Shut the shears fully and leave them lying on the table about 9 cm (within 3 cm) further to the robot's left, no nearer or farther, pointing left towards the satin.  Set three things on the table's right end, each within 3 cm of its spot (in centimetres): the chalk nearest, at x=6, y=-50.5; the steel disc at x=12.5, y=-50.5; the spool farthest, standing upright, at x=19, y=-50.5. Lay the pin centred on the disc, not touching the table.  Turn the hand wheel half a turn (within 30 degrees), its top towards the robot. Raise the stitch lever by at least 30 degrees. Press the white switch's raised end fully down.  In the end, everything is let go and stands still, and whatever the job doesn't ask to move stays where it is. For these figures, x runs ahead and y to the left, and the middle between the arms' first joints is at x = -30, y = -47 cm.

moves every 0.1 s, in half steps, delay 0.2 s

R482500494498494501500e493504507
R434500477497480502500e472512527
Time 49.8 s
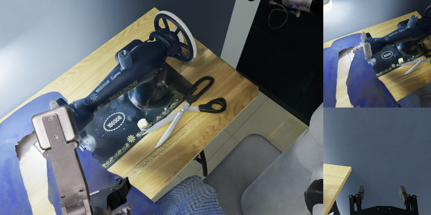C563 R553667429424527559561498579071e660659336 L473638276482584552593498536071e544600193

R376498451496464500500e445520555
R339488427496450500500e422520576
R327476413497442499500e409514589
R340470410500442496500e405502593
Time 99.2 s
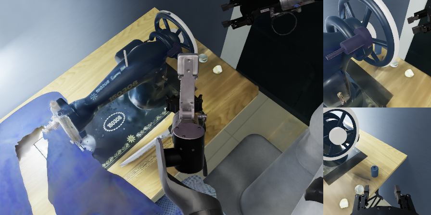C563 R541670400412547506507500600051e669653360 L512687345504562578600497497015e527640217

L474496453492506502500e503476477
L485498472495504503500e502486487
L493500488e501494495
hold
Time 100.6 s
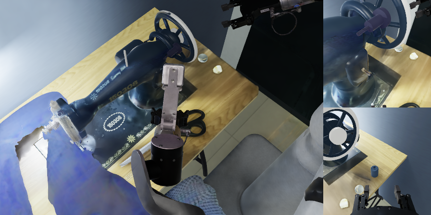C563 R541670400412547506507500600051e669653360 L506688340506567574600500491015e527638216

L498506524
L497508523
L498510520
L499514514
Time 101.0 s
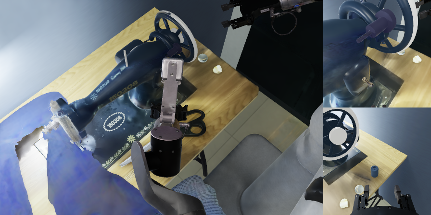C563 R541670400412547506507500600051e669653360 L506690344506567574600500491015e525641219

L499518510
L500520507
L500520504
L500512504
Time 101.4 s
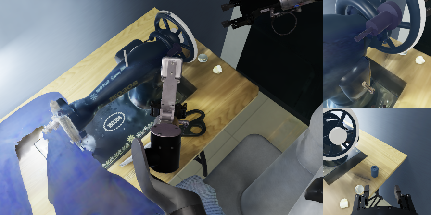C563 R541670400412547506507500600051e669653360 L506693346506567574600500491015e525643221

L499506503
L501506502500500500486
L501508502499500498486
L504506502499500498494
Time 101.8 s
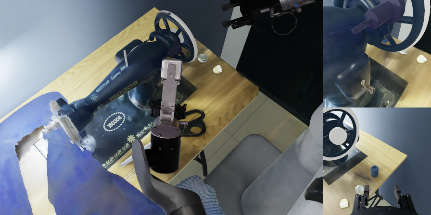C563 R541670400412547506507500600051e669653360 L505695346506567574600501491007e525643222

L503504501
L511494498
L517486497
L520478497
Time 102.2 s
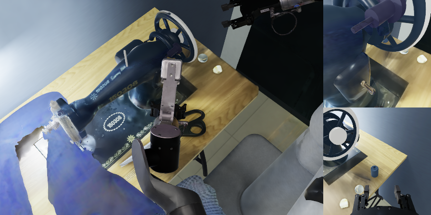C563 R541670400412547506507500600051e669653360 L506695346506567574600500491001e526643222

L518476496
L518476496
L517476494
L517478494
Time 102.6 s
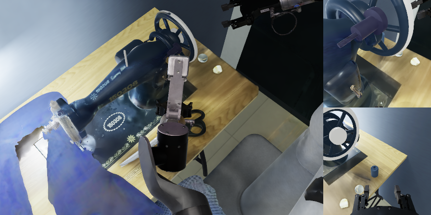C563 R541670400412547506507500600051e669653360 L510690346506567574600500491001e527643221

L511486498
L504496500
hold
hold
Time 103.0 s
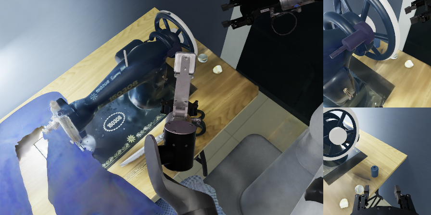C563 R541670400412547506507500600051e669653360 L512687345507567574600500491001e528643220

hold
L502502508502496499500e505506504
L509506527503492498500e510520517
L525514553507488496500e516536537
L539514575509484495500e520548556
L557510589507484496500e522554571
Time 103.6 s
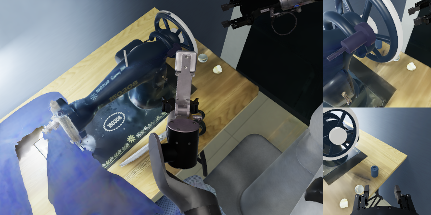C563 R541670400412547506507500600051e669653360 L513689350502566575600500497001e529646224

L569500598508488498500e522554582
L579490599508492498500e520548586
L579482588505496501500e517538581
L569478570505498504500e513526567
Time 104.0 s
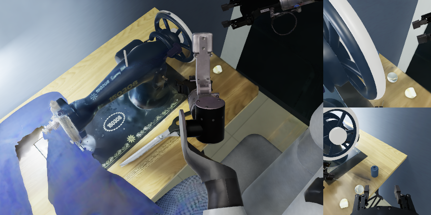C563 R541670400412547506507500600051e669653360 L525690368494562578600499508001e533655236

L546482545e507516542
L521492520e504506518
L506498506
hold
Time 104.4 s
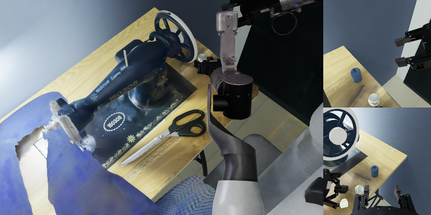C563 R541670400412547506507500600051e669653360 L534687377492560579600500509001e535659246

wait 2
L498504508
L493508516
L491508520
L491506520
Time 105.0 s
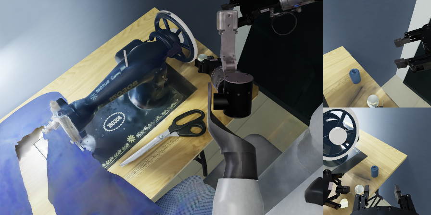C563 R541670400412547506507500600051e669653360 L534688378493561579600500509001e535660248

L491508520
L491508520
L491508520
L491508520
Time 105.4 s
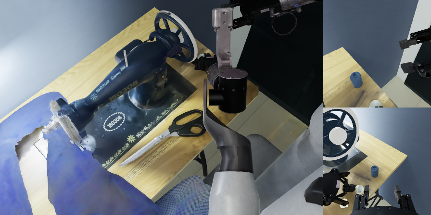C563 R541670400412547506507500600051e669653360 L532690382492561579600500509001e534660251

L494512513
L496514509
L499510505
L501500502502500499514
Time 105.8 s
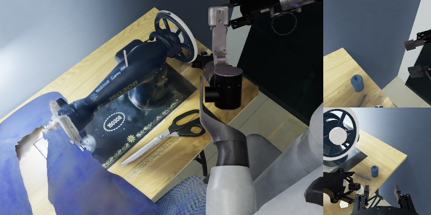C563 R541670400412547506507500600051e669653360 L530692384492561579600500509001e534660253

L502496499502500499514
L501498497500500500511
hold
L501494497
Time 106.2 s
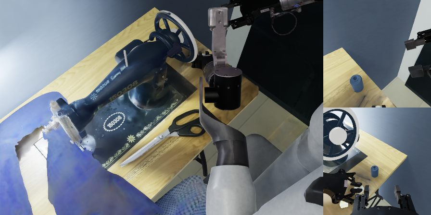C563 R541670400412547506507500600051e669653360 L531693385493560580600500509014e534660253

L503490493
L505486492
L505488492
L506486491500500500531
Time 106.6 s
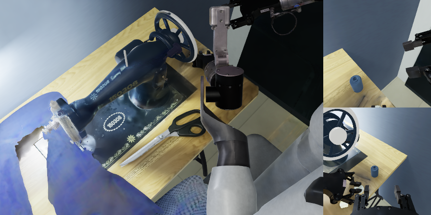C563 R541670400412547506507500600051e669653360 L531691384493560579600500509014e534660253

L510486489500500500531
L514488489500500500521
L514488489500500500505
L510494494
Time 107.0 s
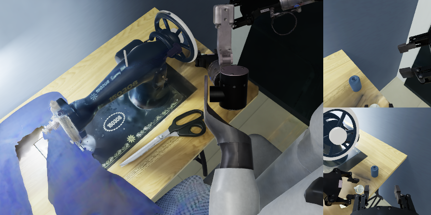C563 R541670400412547506507500600051e669653360 L533688382492560580600500509045e535661252

L503498498
hold
hold
L506488480502504499500e504496476
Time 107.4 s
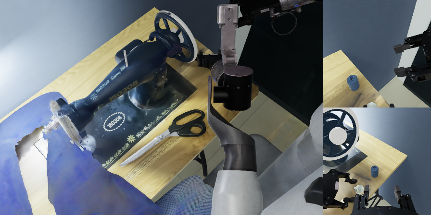C563 R541670400412547506507500600051e669653360 L534687382493560580600500509045e536660248

L524458436506514499500e515486428
L540434401509520499500e520472391
L537442412507516500500e518470407
L518474456503508501500e510484454
L504494488
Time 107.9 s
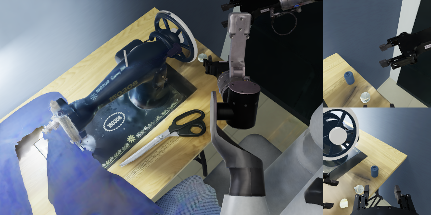C563 R541670400412547506507500600051e669653360 L541676367502556583600500498045e538657238

hold
hold
hold
hold
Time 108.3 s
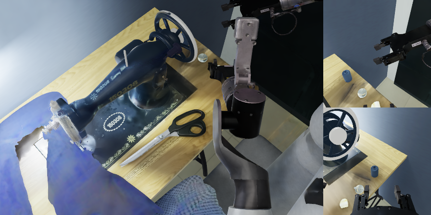C563 R541670400412547506507500600051e669653360 L542676366503556583600500497045e539656234

hold
hold
hold
hold
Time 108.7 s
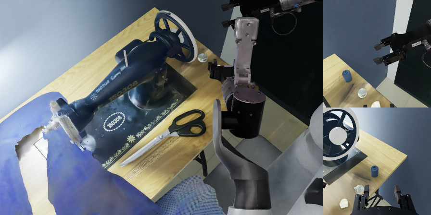C563 R541670400412547506507500600051e669653360 L542676366503556583600500497045e539656234

hold
hold
hold
hold
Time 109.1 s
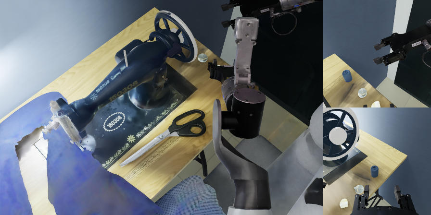C563 R541670400412547506507500600051e669653360 L542676366503556583600500497045e539656234

hold
hold
hold
hold
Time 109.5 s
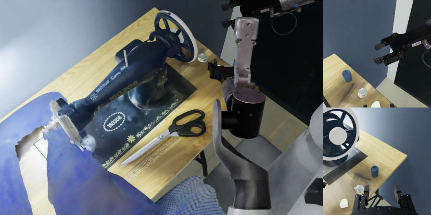C563 R541670400412547506507500600051e669653360 L542676366503556583600500497045e539656234

done
